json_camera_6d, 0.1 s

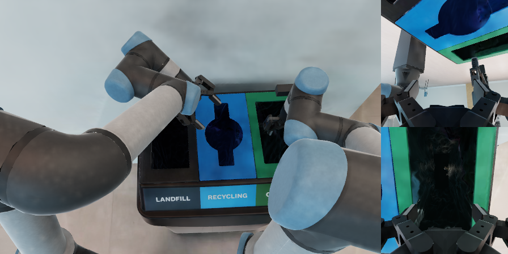R 299 14 1051, 2 44 90, 100 -5 1, 85. L 56 -34 944, 71 64 31, 53 -77 36, 85. Camera 1007, -2 -44 -90
{"right": {"position": [0.299, 0.014, 1.051], "rotation": [-0.051, -0.897, 0.439, 0.999, -0.053, 0.008], "gripper": 0.085}, "left": {"position": [0.056, -0.034, 0.944], "rotation": [-0.472, 0.092, 0.877, 0.528, -0.767, 0.365], "gripper": 0.085}}

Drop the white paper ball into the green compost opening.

{"right": {"position": [0.298, 0.010, 1.043], "rotation": [-0.051, -0.895, 0.442, 0.999, -0.053, 0.009], "gripper": 0.085}, "left": {"position": [0.056, -0.034, 0.944], "rotation": [-0.472, 0.090, 0.877, 0.529, -0.767, 0.364], "gripper": 0.085}}
